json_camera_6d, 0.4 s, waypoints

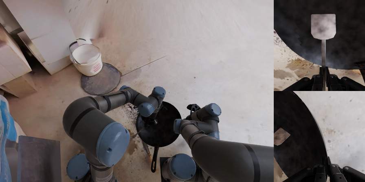R 297 242 1057, -33 47 82, 92 33 19, 7. L 63 233 1061, -20 74 64, 77 53 -37, 8. Camera 1144, -2 -56 -83
{"right": {"position": [0.297, 0.242, 1.057], "rotation": [0.181, -0.818, 0.547, 0.925, 0.331, 0.188], "gripper": 0.007}, "left": {"position": [0.063, 0.233, 1.061], "rotation": [0.608, -0.416, 0.676, 0.768, 0.525, -0.367], "gripper": 0.008}}

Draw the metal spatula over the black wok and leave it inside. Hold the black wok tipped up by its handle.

{"right": {"position": [0.293, 0.239, 1.052], "rotation": [0.181, -0.818, 0.547, 0.933, 0.319, 0.168], "gripper": 0.000}, "left": {"position": [0.067, 0.246, 1.068], "rotation": [0.603, -0.398, 0.692, 0.768, 0.525, -0.367], "gripper": 0.000}}
